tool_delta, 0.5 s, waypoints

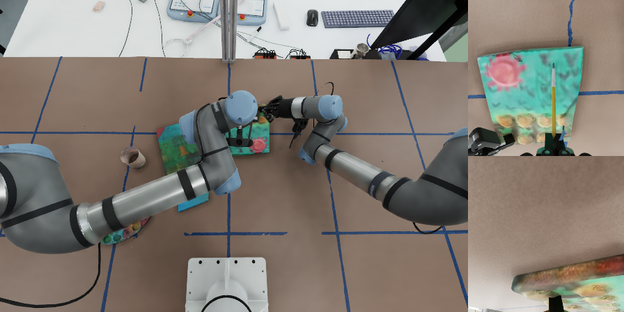R 134 797 499, -65 66 38, -50 0 -86, 0. L 34 718 404, 1 91 41, -100 0 4, 5. Camera 829, 2 94 34, 100 -2 0

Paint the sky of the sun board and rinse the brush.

R503503502500501500501 L469499513500500500495
